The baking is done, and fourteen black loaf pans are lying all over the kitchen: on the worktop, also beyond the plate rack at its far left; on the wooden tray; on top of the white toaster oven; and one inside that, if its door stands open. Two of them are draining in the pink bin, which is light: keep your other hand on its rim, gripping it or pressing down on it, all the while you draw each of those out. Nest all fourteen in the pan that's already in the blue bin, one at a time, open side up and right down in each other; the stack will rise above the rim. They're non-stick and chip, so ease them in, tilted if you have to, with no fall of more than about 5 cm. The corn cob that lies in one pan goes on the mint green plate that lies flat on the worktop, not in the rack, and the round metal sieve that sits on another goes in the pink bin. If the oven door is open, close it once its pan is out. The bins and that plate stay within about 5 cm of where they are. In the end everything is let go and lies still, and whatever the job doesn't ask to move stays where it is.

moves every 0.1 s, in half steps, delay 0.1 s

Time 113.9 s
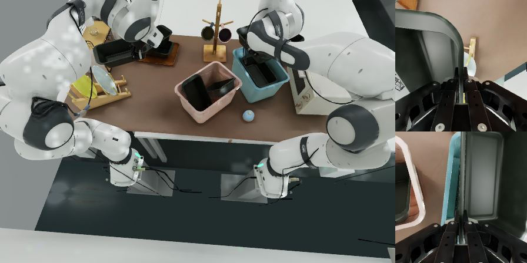C565 R572667432510597522586480547009e604595304 L423662422457589517535533412008e395598306

R553518469501520508492 L554484497502516500492
R553518471501520508492 L556484498502516500492
R541514470503516508492 L544482498500512500492
R525510469503512506492 L540480498500510498492
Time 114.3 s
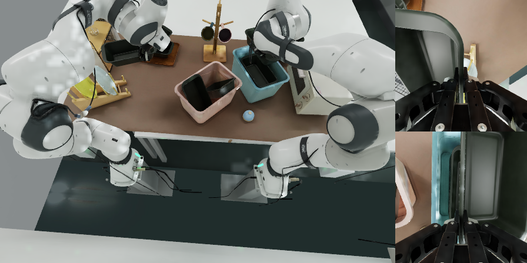C565 R581669433511597521590482539009e605595304 L431663421458588521526534410008e395598307

R511508467503508506492 L536478500500510498492
R505506465503506506492 L536476500502508498492
R503504468503506506492 L534476501502508498492
R503504468503506506492 L532476501500506500492
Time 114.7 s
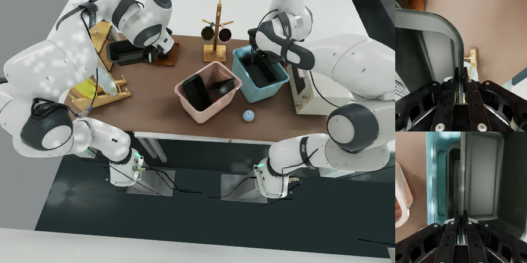C565 R582669433511597521591482538009e605595302 L435664422459588523522534409008e395598307

R503504470500506504492 L530476501500506500492
R501504474 L530476501500506498492
R498502484 L530476501500506498492
R495502492 L524474500
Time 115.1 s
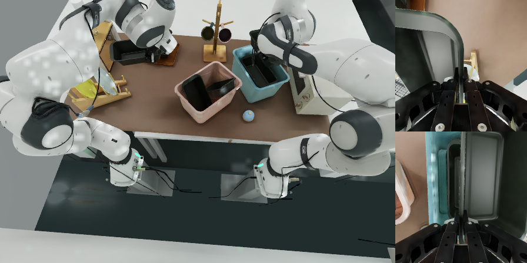C565 R583670429510597521592483536009e606596299 L438664422460588524519534408008e395598308

R496502500 L518474498
R497502506 L514474499
R497502506 L510474499
R499502506 L510476499
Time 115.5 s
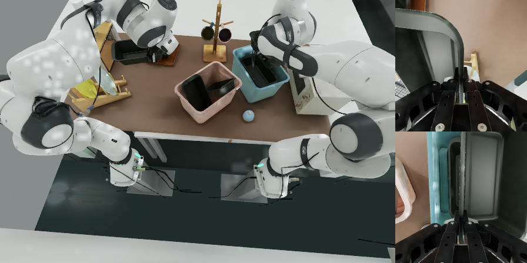C565 R583670428509597521592483536009e606596298 L439664422460588525518534408008e395598309

R499502506 L510476499
R499502506 L508478497
R499502506 L504484496
R499502506 L499492494
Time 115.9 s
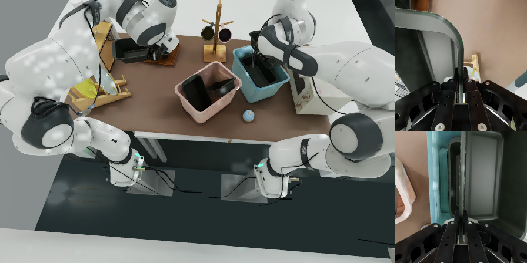C565 R583670428509597521592483536009e605596298 L441661422461589526518535408008e395598309

R499500506 L497498494
R499498506 L498502496
R499496506
R498496504
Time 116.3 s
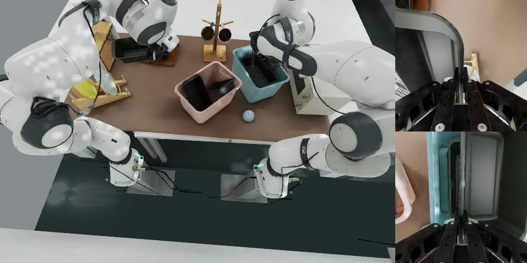C565 R583670428509597521592483536009e605596298 L441660422461589525518534408008e395598309

R500496504
hold
hold
hold
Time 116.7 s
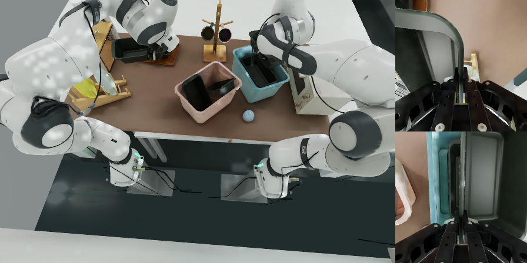C565 R582670429509597521592483536009e605596299 L441661422461589525518534408008e396598309

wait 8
R501528492500498502492
R503556486498496504492
R502582484498496504492
R501600488501496506492
R501604492503496506492
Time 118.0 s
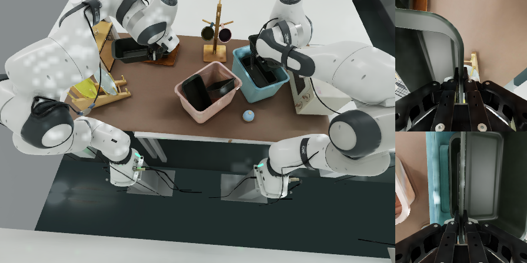C565 R583676428509598519592484536009e605596300 L441661422461589525518534408008e396598309

R499602494503496506492
R500592496 L528500503502508500492
R500582496 L559500504502518500492
R500566498 L585502510502524500492
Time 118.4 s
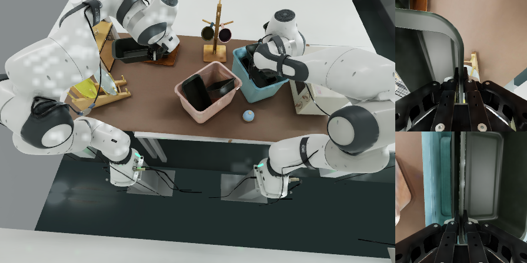C565 R583690427507598519592486537009e605595302 L442661421461588525517534408008e396598309

R500552498 L600504516502528500492
R500536500 L603506524500530500492
R500526500 L603508528500532500492
R500520500 L603506530500532500492
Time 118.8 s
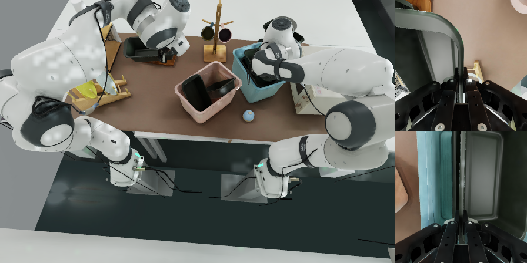C565 R583697427507598518592487538009e604595305 L455661420465588531505535407008e397597312

R500520498 L603504530500532500492
R500520498 L601504530502530502492
R500520498 L602502532502530502492
R500518498506500499530 L602502534504532502492
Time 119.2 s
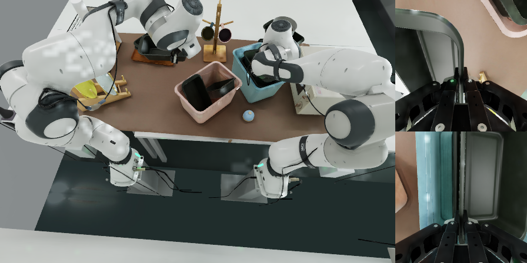C565 R583699427506598518592487538009e604595306 L470661421471589535492534406008e401596317

R500516498506500499530 L602502534504532504492
R500514500506500499530 L602502534504532504492
R502514498504500500517 L604502534504532504492
R501492494 L606500534504532502492
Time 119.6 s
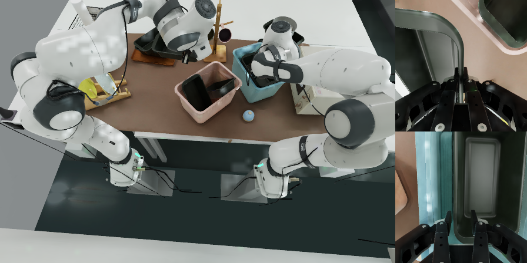C565 R582700427506598519592487537036e604595306 L484662422476589539478534409008e405596324

R501468490 L606500536504532502492
R505442487504502500500 L606500534506532501492
R510422481502504500500 L606502534506532501492
R523416466498512500500 L608502534506532501492
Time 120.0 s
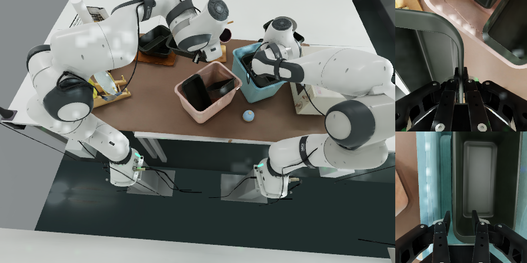C565 R583694428507598520592486536038e604595303 L500662424483589543463535414008e410597331

R536420456496520502500 L608502534504532500492
R551438445494530505500 L610502533504532500492
R562454440494536505500 L610502533504532500492
R570470435493542507500 L610502533504532500492
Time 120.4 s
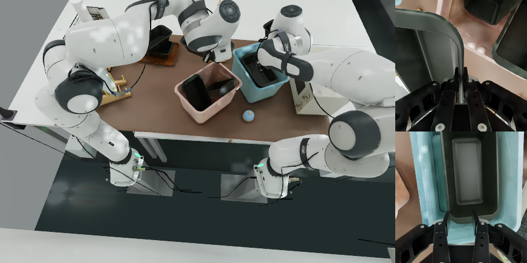C565 R588684424509598517595487527038e605596298 L513662425489588545453535419008e415598337

R572476433493544507500 L612504531506532499492
R570480433493544509505 L612504531506532499492
R570482431493544509505 L614504531506532499492
R568482431493544511506 L614504531504532500492
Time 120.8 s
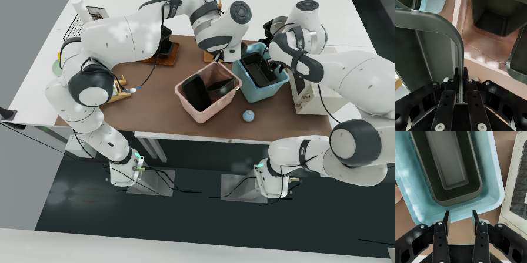C565 R601679415509599510599490503043e605597291 L528663427497588547440536428008e422602345

R568482431493546511500 L616506531504532500492
R568482431495546511500 L616510533504532498492
R568482431495546511500 L616516531504532498492
R566482433497544510500 L616520531504532498492
